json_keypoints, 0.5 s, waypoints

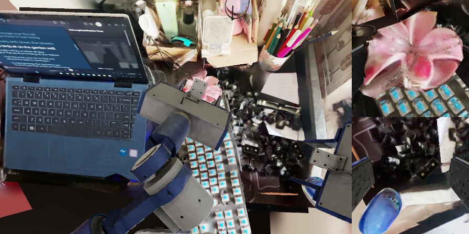R 419 -198 80, 23 17 -96, 91 -38 15, 73. L 570 13 62, 61 -24 -75, -41 -91 -4, 80. Camera 347 45 592, 30 4 -95, 3 -100 -3
{"right": {"points": [391.0, -218.5, 194.7, 376.1, -179.8, 72.8, 461.1, -215.4, 86.7]}, "left": {"points": [497.1, 41.5, 152.8, 550.0, -33.0, 60.2, 590.9, 58.6, 64.2]}}

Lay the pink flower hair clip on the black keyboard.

{"right": {"points": [418.7, -202.6, 187.6, 387.6, -183.5, 62.0, 489.2, -198.6, 77.5]}, "left": {"points": [490.1, 49.5, 150.7, 536.0, -24.9, 58.5, 581.0, 45.7, 61.9]}}
